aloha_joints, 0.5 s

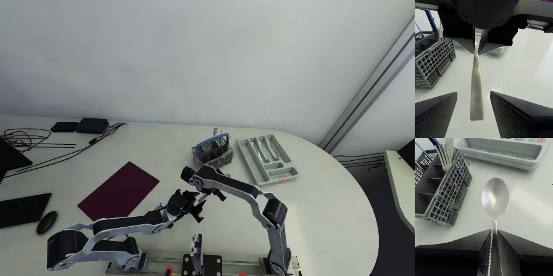R joints 56 111 92 -70 36 106, 292 -46 165, 47 -32 -82, -72 -68 -14, 7. L joints -53 71 23 21 -11 1, 231 27 150, 65 -60 -47, -71 -70 -9, 41. Camera -111 -7 900, 70 2 -72, 4 -100 1
[-0.924, 1.242, 0.398, 0.360, -0.186, 0.017, 0.46, 0.984, 1.939, 1.600, -1.221, 0.630, 1.852, 0.08]

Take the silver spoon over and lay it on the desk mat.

[-0.921, 1.279, 0.407, 0.384, -0.184, 0.018, 0.45, 0.984, 1.939, 1.600, -1.221, 0.630, 1.852, 0.00]
